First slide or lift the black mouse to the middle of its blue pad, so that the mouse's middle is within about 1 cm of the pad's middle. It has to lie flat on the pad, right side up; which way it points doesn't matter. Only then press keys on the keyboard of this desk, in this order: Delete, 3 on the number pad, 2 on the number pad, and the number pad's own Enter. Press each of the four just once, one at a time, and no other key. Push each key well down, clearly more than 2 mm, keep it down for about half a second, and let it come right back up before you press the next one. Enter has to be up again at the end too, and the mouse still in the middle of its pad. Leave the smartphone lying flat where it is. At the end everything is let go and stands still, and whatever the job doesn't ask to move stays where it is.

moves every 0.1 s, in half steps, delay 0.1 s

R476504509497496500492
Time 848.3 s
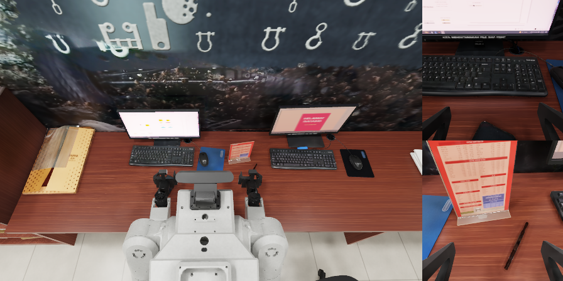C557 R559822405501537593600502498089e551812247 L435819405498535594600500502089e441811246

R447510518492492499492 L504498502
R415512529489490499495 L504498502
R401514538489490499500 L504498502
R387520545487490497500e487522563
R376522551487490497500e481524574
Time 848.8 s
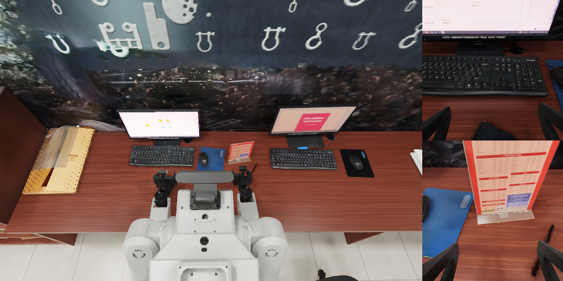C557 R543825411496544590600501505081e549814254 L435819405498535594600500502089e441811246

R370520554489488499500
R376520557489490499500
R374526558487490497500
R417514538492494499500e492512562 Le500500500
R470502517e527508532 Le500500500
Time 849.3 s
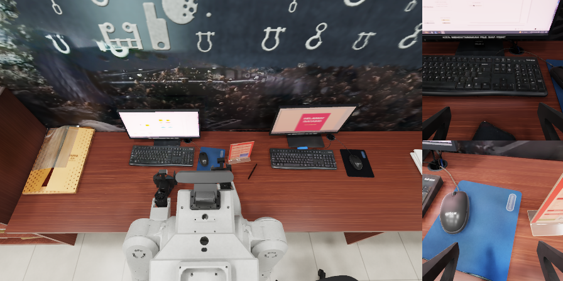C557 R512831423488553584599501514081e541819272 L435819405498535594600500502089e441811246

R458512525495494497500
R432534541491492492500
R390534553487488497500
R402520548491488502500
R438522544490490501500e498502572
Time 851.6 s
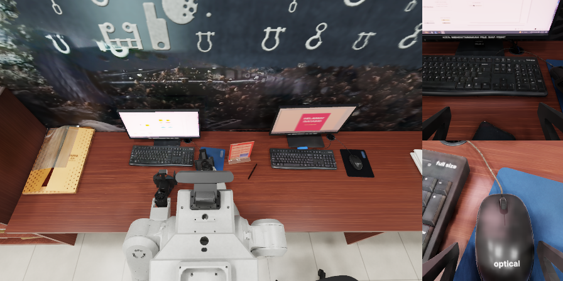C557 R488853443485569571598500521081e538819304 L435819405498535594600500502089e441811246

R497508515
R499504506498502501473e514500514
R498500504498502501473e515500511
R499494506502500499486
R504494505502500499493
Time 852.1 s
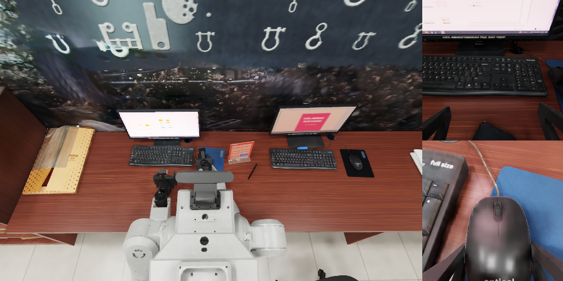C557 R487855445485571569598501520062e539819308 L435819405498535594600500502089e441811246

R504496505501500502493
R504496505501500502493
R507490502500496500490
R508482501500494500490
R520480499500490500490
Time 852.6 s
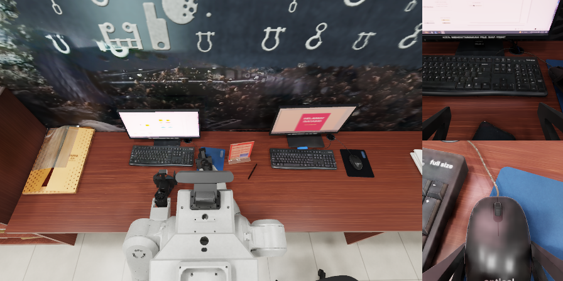C557 R487855445484571569598500522062e541819309 L435819405498535594600500502089e441811246

R527478498503488500490e567502512
R543488493502488499490e583500509
R559496493500488497490
R555504494500488497490
R545510494502488499490
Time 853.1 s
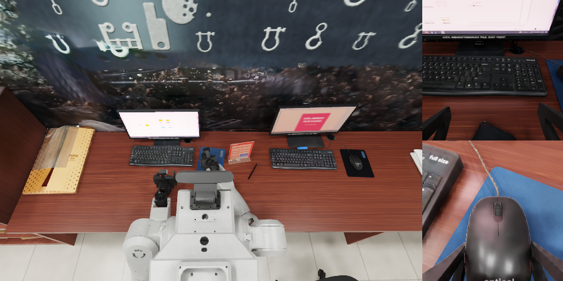C557 R495852443477571567595500532062e555819310 L435819405498535594600500502089e441811246

R527514495500488500490
R514516498501490502490
R503510500501494502490
R497506500500496500490e530492514
R496504498e524494514
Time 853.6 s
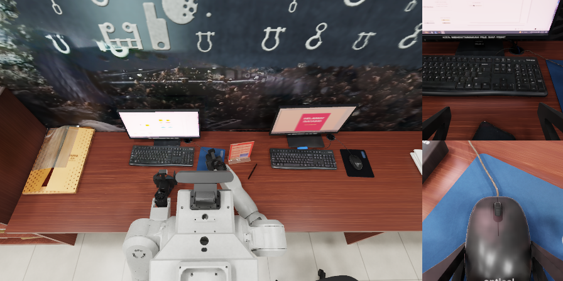C557 R501855443472570566592500539062e565818311 L435819405498535594600500502089e441811246

hold
R512498505
R506500501
hold
hold
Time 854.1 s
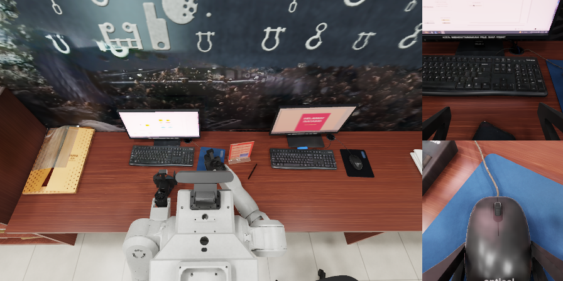C557 R499855442471570565591501541062e568817312 L435819405498535594600500502089e441811246

hold
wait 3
R504500502
R510500502
R515500503
R521500503
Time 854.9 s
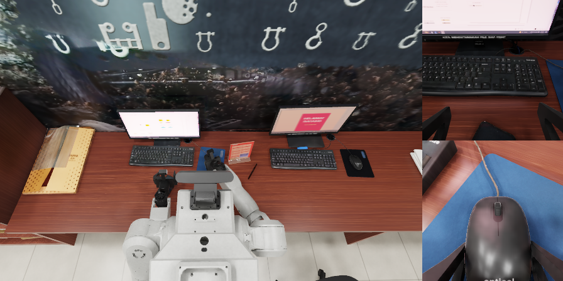C557 R500855443471570565591501541062e568817312 L435819405498535594600500502089e441812247

R518502503e529492507 L502508522494504499460e473510527
R513502500e529492510 L503514544488508502460e462522555
R511500501502500499520 L503520576485512504460
R506500501500500500520 L503518594485514504460
R500500500500500500515 L504530611484514503460
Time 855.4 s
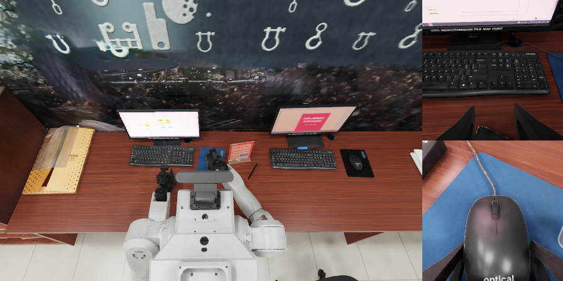C557 R503855443471570565592501540066e572816313 L436823411502543590600501497040e437815254

L505538621484514503476
R501484492501498502500e524494504 L505548628483514501500e461518647
R504468486503498503500e533492496 L505556634481516503500e458508655
R514446473505498503500 L501560626480516504500e455500649
R523432465507500502500 L498564619477516504500e454492645
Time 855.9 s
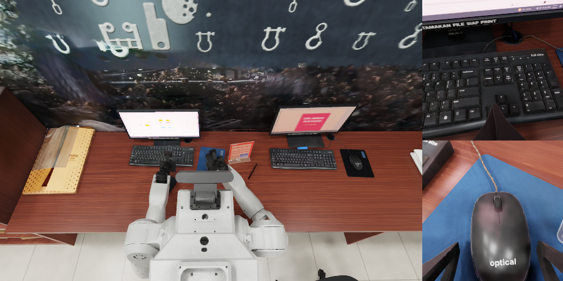C557 R503851441470569566591501541080e577815312 L438835437512556582599501485000e428820284

R522438448507500502500 L496560595480514504500e458488621
R522456440504500502500 L492552575481514503500e461484597
R517474449503500503500e551488465 L490530545488508502500
R512486459e550484479 L491510523497502503500
R516492484 L497508505
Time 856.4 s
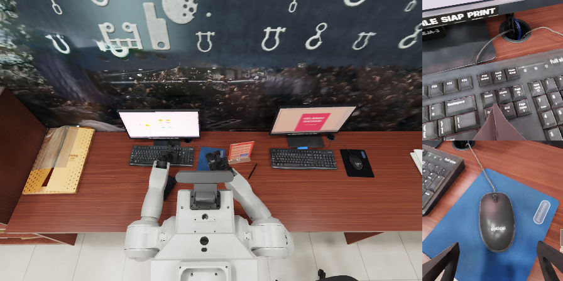C557 R508838431468564570591501541080e585815303 L438846453519566573597500475000e421818305

R510494497 L500508500
hold
R497498500
hold
hold
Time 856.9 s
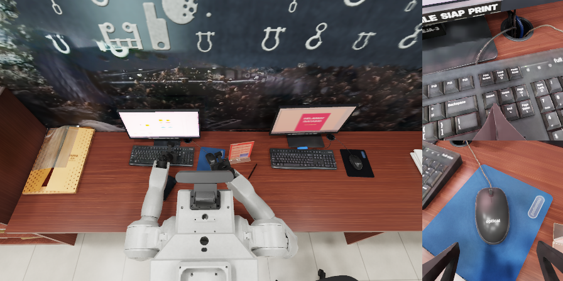C557 R510837430469564570591500540080e589813303 L438847454519567572597500475000e421818306

L500510500
L500520500
L499530496
L499534490
L499524490
L501516492
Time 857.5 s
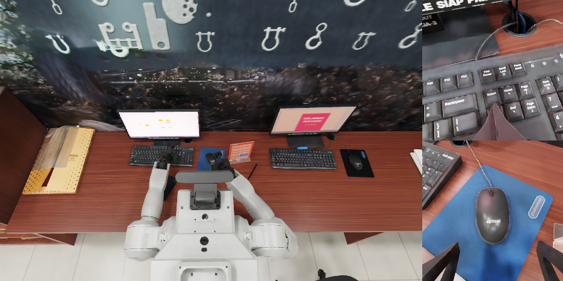C557 R510837430469564570591500540080e589813303 L437850454519565573597500475000e421818305

L501514492
L501514492
L500502497
L501490502
L501480502
L501470502
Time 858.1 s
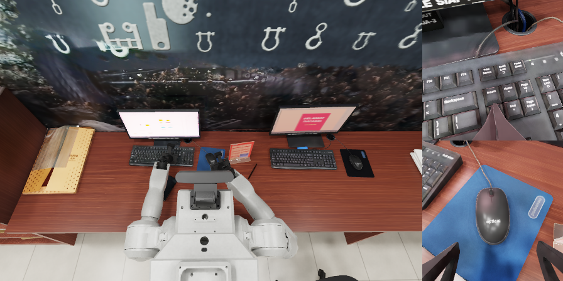C557 R510837430469564570591500540080e589813303 L437851453519567572597500475000e421818305

L519474495e496500498
L538480486e505502491
L562488477
L574492467
L584502464
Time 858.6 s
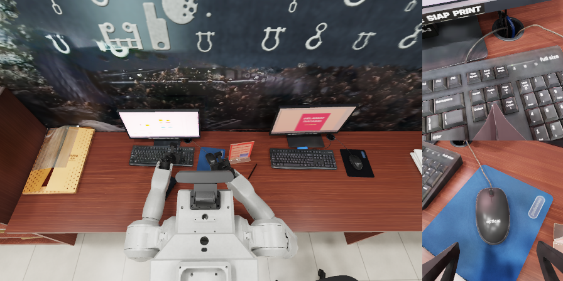C557 R510837430469564570591500540080e589813303 L444846450517567573597502476000e423818303

L585508465
L566510473
L552508478
L533504486
L522502492
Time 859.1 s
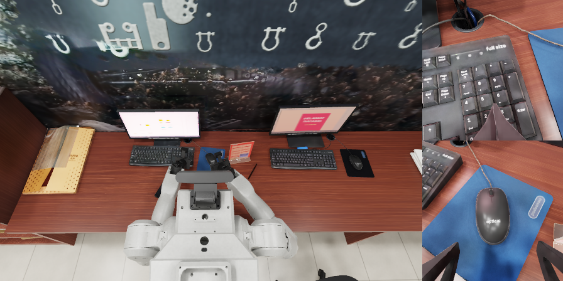C557 R510837430469564570591500540080e589813303 L461849443519567572597500475000e432820298

L509498498
L503496500e494500502
L501496502
L504494502
L498494504
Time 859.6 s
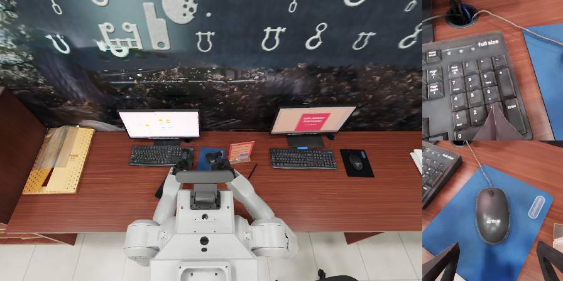C557 R510837430469564570591500540080e589813303 L462849442518568572597500475000e433820296

L498494504
L501496504
L501496502
hold
hold
hold
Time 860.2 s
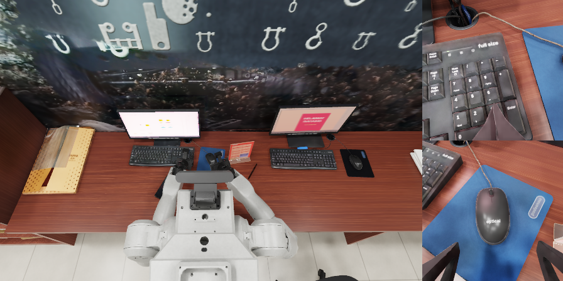C557 R510837430469564570591500540080e589813303 L462849442518567572597500475000e433820297

hold
L503506503
L502512506
L500524500
L501528494
L502522493
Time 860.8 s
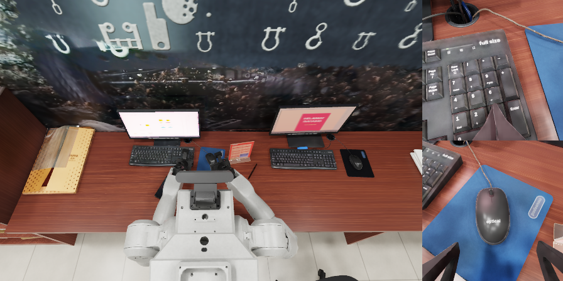C557 R510837430469564570591500540080e589813303 L462851443518567572597500476000e432820297

L503514495
L503512495
L502512493
L503500500
L504488505
L503480503
L503472500e488498507
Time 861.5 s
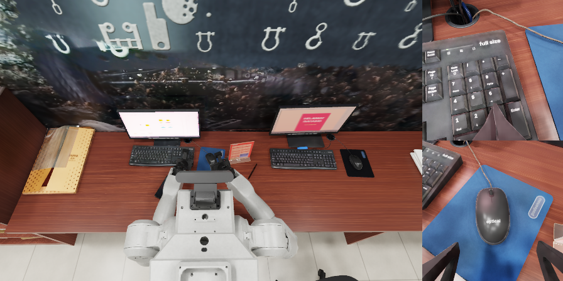C557 R510837430469564570591500540080e589813303 L462851443518567572597500476000e432820297

L490476501e477498506
L474482503
L464496504
L471502503
L490502501
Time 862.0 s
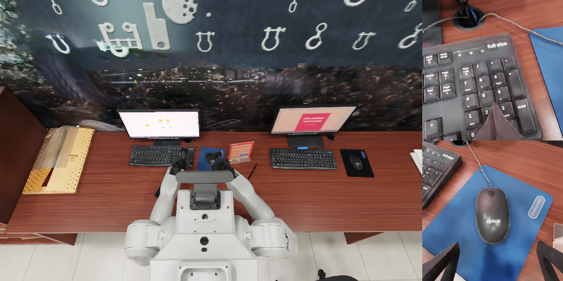C557 R510837430469564570591500540080e589813303 L459848443518567572597501476000e428820297

hold
L500496503
L501496502
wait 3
L501504504
L504512505
L502526499
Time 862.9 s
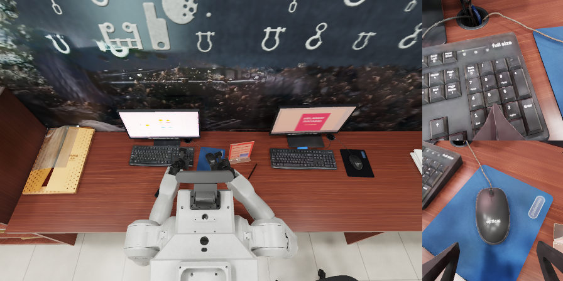C557 R510837430469564570591500540080e589813303 L458849443518567572597500476000e428820297

L501532492
L501522492
L502514493
L502512493e493498501
L501512494e493498501
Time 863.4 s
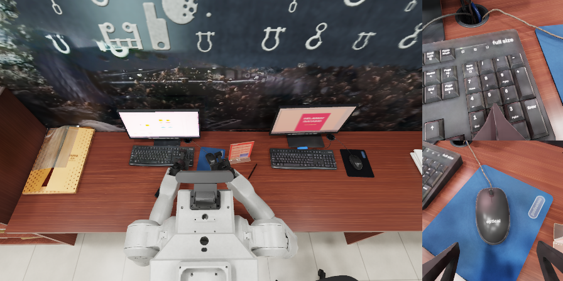C557 R510837430469564570591500540080e589813303 L458851443518565573597501476000e427820297

L502498499
L501488504
L503478503
L503468503
L519470497
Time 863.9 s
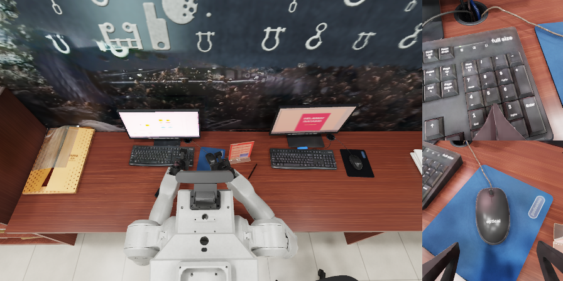C557 R510837430469564570591500540080e589813303 L458850443518567572597501475000e427820297

L533478493e506500501
L542490491e512502498
L548498489
L529498494
L517500496
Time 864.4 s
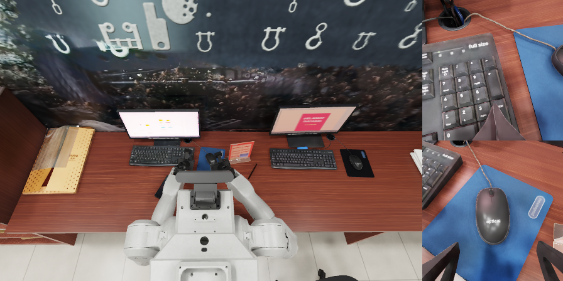C557 R510837430469564570591500540080e589813303 L466848441519567571597500474000e429820297

L506496501
L501494502
L500494503
L500494503
L501494502
L501496502
L501496502
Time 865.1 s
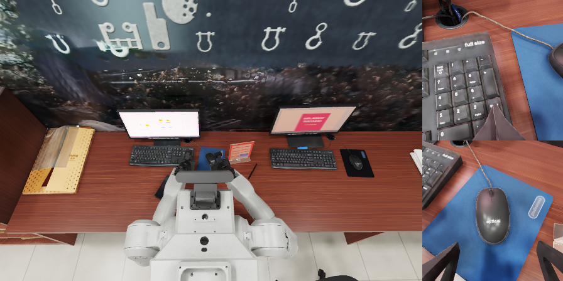C557 R510837430469564570591500540080e589813303 L467849440518567572597500475000e430820296

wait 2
L501506502
L503514503
L500526497
L501534492
L499524493
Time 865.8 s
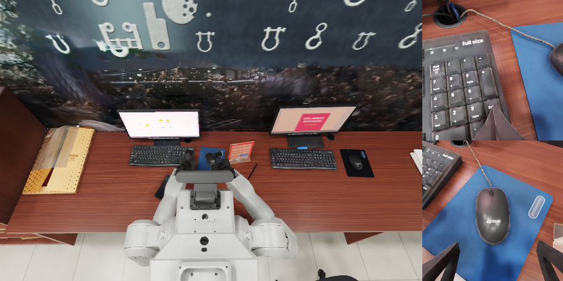C557 R510837430469564570591500540080e589813303 L468850441519567572597500475000e430820296

L499516493e489498499
L498512494e488498502
L502512493
L499500498494502499500
L500488503
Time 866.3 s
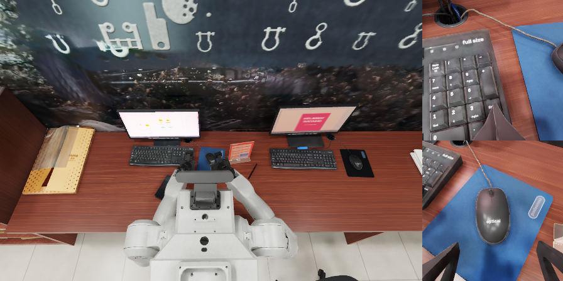C557 R510837430469564570591500540080e589813303 L468851441517565574597501476000e430820296

L500478503
L500470503
L499456498506500498540
L498440494512500495540
L491434476516500494540e467496467
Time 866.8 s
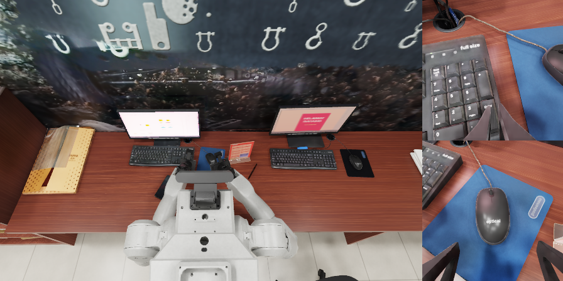C557 R510837430469564570591500540080e589813303 L469845440519566573597500475018e429820295

L487440456515500496540e461496450
L480462454513500500540
L489476462512500498534
L493492480506500498518
L495496491502500499507
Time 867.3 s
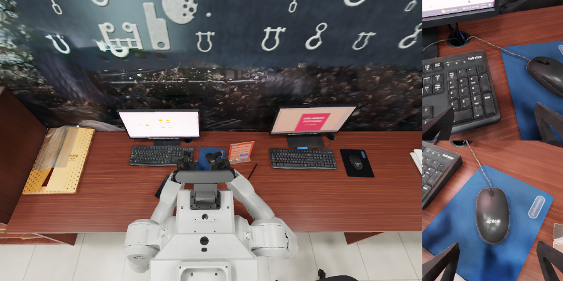C557 R510837430469564570591500540080e589813303 L468834432522557579597499474085e424819287

L493498501
L493494504
L495496504
L495496504
L497496503
L497496503
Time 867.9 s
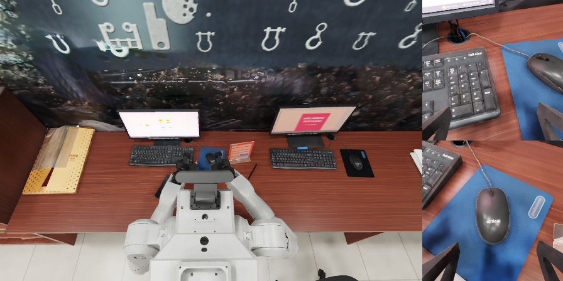C557 R510837430469564570591500540080e589813303 L467835431522557579597499474089e423819285

L500496503
hold
hold
hold
hold
